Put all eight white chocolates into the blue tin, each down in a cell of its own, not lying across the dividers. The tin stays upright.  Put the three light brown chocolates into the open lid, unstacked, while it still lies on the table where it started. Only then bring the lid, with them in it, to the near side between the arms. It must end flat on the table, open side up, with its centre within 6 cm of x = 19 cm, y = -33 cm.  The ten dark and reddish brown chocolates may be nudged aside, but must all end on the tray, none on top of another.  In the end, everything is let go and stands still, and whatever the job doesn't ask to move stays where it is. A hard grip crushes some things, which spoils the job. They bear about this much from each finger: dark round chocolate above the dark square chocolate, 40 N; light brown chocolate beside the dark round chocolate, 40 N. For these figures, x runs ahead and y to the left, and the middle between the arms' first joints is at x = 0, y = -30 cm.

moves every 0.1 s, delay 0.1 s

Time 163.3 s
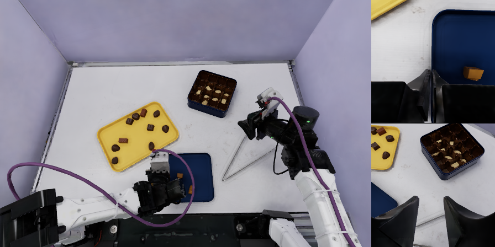C564 R546644329443539573579500561038 L477692290499571570600497504002

L492500500500501504498
L494499500500501504498
L494499500500501503498
L495499500500501503498
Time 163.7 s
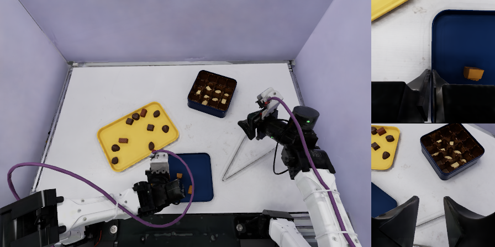C564 R546644329443539573579500561038 L477693290498570571600498504002

L496500499
L497500499
hold
hold
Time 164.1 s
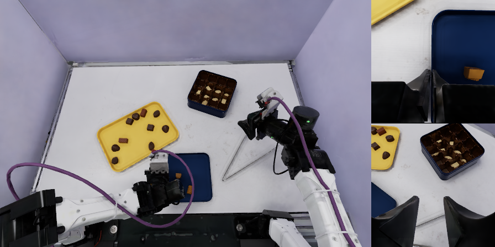C564 R546644329443539573579500561038 L476692290497570571600500504002

hold
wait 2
L500501499499500500518
L500501499499500500518
L502500500499499499516
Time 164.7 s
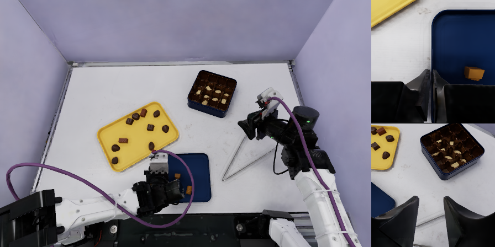C564 R546644329443539573579500561038 L474693290495570571600504503011

L510500501499498494500
L511499501499498493500
L512499501500498493500
L511500501499498494500
L513492501500499491500
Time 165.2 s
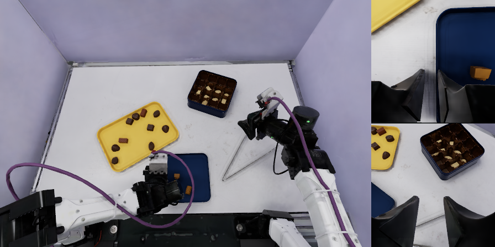C564 R546644329443539573579500561038 L472693290494570571600507502019

L515484502501499488500
L519464503504500481500
L522445506507500475500
L514433512508503475500
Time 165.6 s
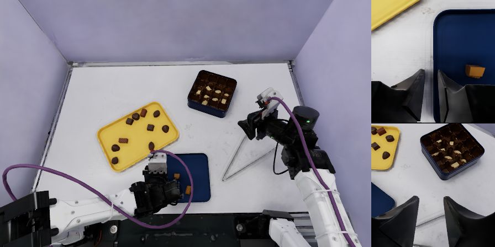C564 R546644329443539573579500561038 L474689290498570571600500503019

L502434516507506480500
L480442523505515492500
L464449527504522503500
L453454526504530511500
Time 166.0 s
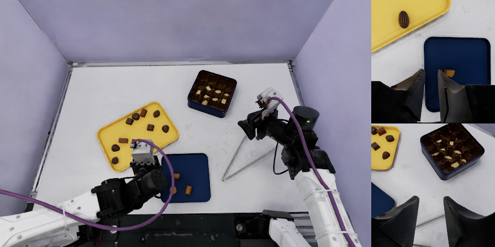C564 R546644329443539573579500561038 L472669295514563576598480499019

L451457521504536516500
L456464512504538518500
L465465506504539517500
L482470501505534512500
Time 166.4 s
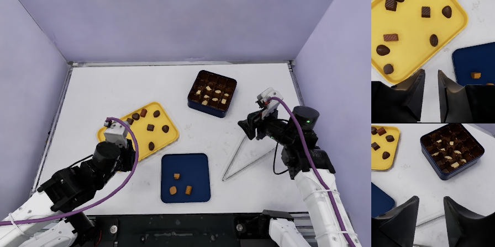C564 R546644329443539573579500561038 L452658304520565573598491481019

L492475499505529509500
L503482497505522505500
L507484499504515501500
L508483502505510499500
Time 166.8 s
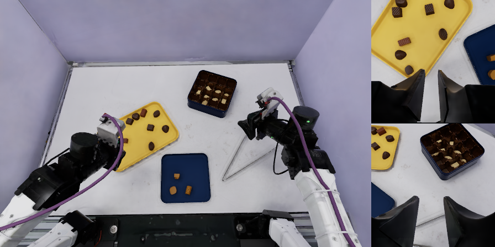C564 R546644329443539573579500561038 L446655303529568567591501460019

L508482505506507497500
L508481506506505497500
L508481507506504496500
L507483506506503496500
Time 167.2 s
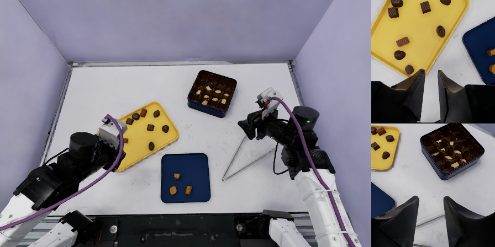C564 R546644329443539573579500561038 L447654302531569566589502455019

L505489505504502497500
L503493504503501498500
L502495504503500498500
L502496504
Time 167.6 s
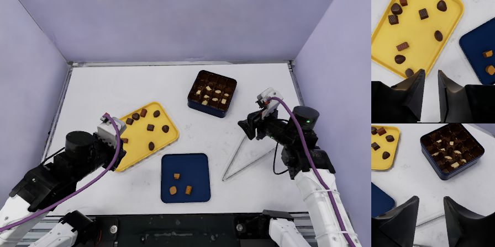C564 R546644329443539573579500561038 L448651303534566567588502453019

L501498503
hold
hold
L499502499
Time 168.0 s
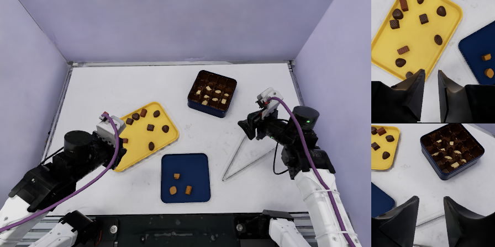C564 R546644329443539573579500561038 L448650304535564568588502453019

L499503499
L499503499
L499503499
L499503499
L499503499
L499503499
L499503499
L499503499
L499503499
L499503499
L499503499
L499503499
hold
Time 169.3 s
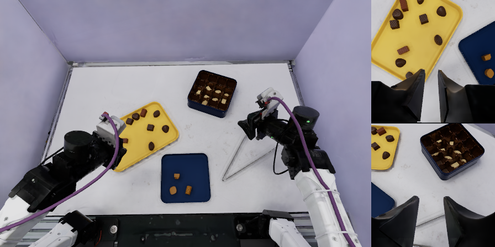C564 R546644329443539573579500561038 L448650304535564568588502453019

hold
hold
hold
hold
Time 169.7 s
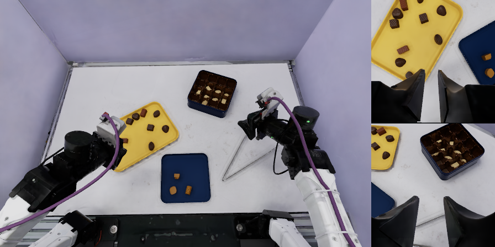C564 R546644329443539573579500561038 L448650304535564568588502453019

done
